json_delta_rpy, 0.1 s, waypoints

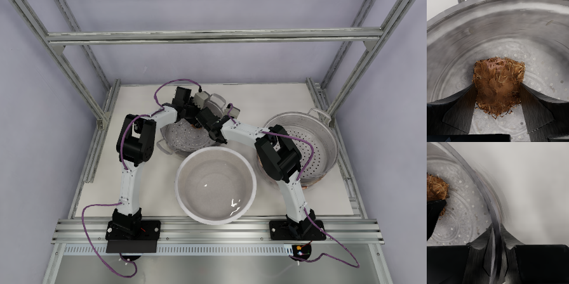R 400 -31 54, 62 -21 -76, -46 -88 -13, 9. L 514 74 27, 48 -52 -71, -72 -69 3, 64. Camera -165 -16 953, 51 2 -86, 1 -100 -2

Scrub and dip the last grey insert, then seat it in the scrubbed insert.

{"right": {"position": {"x": -0.2, "y": -0.2, "z": 0.0}, "grip": 0.00}, "left": {"position": {"x": -46.9, "y": -16.2, "z": -9.6}, "rotation": {"roll": 1.0, "pitch": 4.0, "yaw": -0.5}, "grip": 0.29}}
